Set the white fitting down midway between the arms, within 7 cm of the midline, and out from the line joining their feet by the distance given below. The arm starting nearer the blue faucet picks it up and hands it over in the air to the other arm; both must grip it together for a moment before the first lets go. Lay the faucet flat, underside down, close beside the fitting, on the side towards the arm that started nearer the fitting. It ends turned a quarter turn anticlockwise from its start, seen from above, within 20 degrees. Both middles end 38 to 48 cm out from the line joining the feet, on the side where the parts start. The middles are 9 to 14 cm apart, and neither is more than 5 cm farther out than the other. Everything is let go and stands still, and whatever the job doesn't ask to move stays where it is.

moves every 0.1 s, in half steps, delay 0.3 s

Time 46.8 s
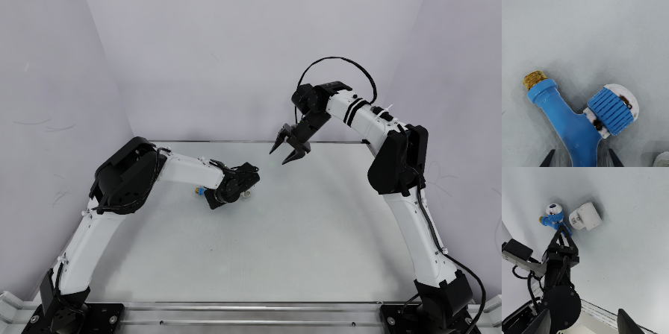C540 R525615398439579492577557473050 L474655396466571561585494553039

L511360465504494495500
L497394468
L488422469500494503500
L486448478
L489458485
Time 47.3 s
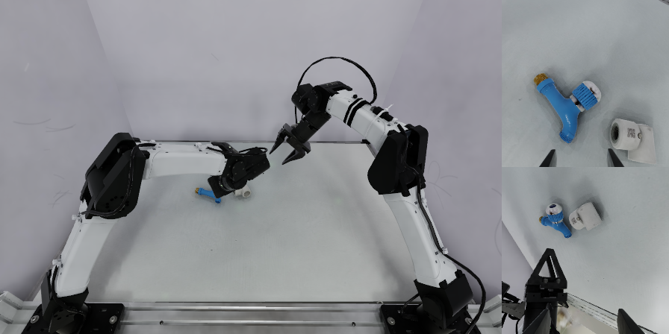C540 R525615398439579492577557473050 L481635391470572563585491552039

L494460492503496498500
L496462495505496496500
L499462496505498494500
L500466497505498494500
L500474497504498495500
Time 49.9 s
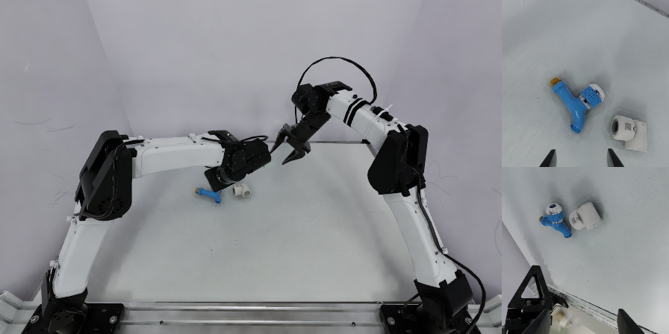C540 R525615398439579492577557473050 L480627388467572562584492554040

done
